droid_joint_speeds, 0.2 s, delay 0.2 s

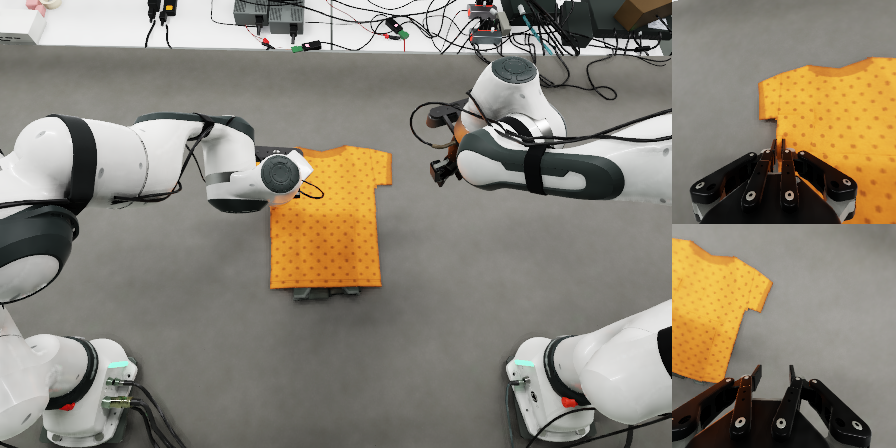R joints 30 -3 -3 -138 -1 135 9, 419 -293 188, 0 0 -100, 35 -94 0, 49. L joints -49 23 2 -125 41 148 -84, 430 140 67, 34 15 -93, 5 -99 -14, 12. Camera -49 4 1023, 39 -3 -92, -1 -100 3

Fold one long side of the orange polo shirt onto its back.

[0.00, 0.00, 0.00, 0.00, 0.00, 0.00, 0.00, 0.45, -0.23, 0.41, -0.04, 0.83, -0.06, -0.90, 0.16, 1.00]
